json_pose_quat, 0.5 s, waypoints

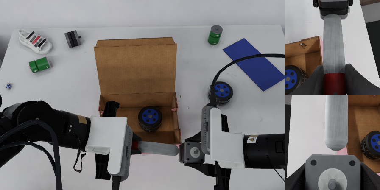R 165 -93 171, 19 68 -70, 98 -8 19, 43. L 174 32 199, 7 -68 -73, -98 8 -17, 20. Camera 5 1 706, 49 2 -87, 1 -100 -2
{"right": {"position": [0.165, -0.093, 0.171], "rotation": [0.189, -0.654, -0.651, -0.336], "gripper": 0.043}, "left": {"position": [0.174, 0.032, 0.199], "rotation": [0.212, 0.607, -0.703, 0.304], "gripper": 0.020}}

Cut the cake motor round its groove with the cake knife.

{"right": {"rotation": [0.190, -0.655, -0.650, -0.335], "gripper": 0.000}, "left": {"position": [0.171, 0.025, 0.199], "rotation": [0.216, 0.604, -0.704, 0.305], "gripper": 0.000}}
